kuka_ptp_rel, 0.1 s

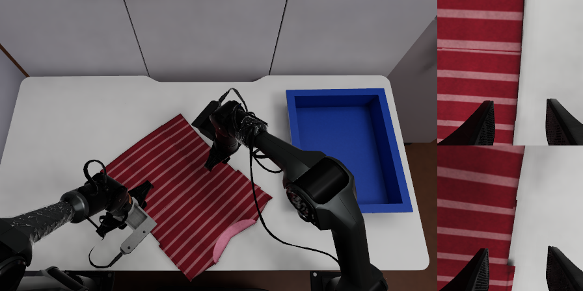R joints 38 127 -95 -4 61 -14, 348 -35 68, 1 0 -100, 80 -60 1, 35. L joints -29 87 -32 3 38 101, 180 203 69, 0 -2 -100, -74 67 -1, 34. Camera 11 -16 951, 38 0 -93, 0 -100 0

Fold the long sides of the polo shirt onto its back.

R: PTP_REL {A1 0.03, A2 0.42, A3 -0.53, A4 0.03, A5 0.20, A6 1.07}
R: GRIP(35.4)
L: PTP_REL {A1 -0.90, A2 0.03, A3 0.03, A4 0.20, A5 0.09, A6 0.16}
L: GRIP(35.0)
